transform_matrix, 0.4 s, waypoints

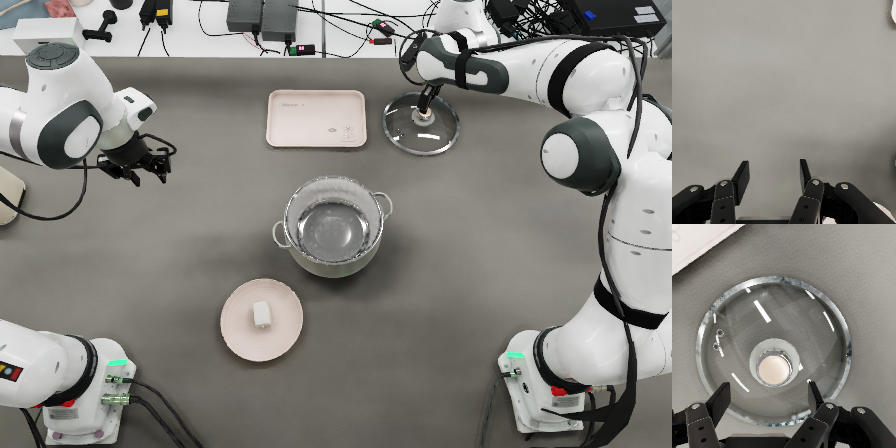R 716 -324 106, 2 -3 -100, 84 -55 3, 78. L 381 374 244, -1 0 -100, 12 -99 0, 54. Camera -77 -10 1032, 40 -3 -92, -2 -100 3
right matrix: 0.546 0.837 0.017 0.716 0.837 -0.546 -0.030 -0.324 -0.016 0.030 -0.999 0.106; gripper: 0.078
left matrix: 0.992 0.125 -0.005 0.381 0.125 -0.992 0.001 0.374 -0.005 -0.001 -1.000 0.244; gripper: 0.054

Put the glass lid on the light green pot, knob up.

right matrix: 0.531 0.847 -0.007 0.718 0.847 -0.531 0.000 -0.320 -0.004 -0.005 -1.000 0.053
